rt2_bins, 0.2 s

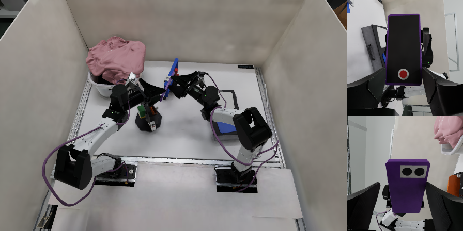R 364 38 298, 55 80 25, 16 19 -97, 86. L 301 88 290, 65 -76 -7, -13 -21 97, 68. Camera -200 26 988, 49 0 -87, 4 -100 2

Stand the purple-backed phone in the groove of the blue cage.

0 126 126 127 128 128 129 1 128 128 128 128 128 128 105
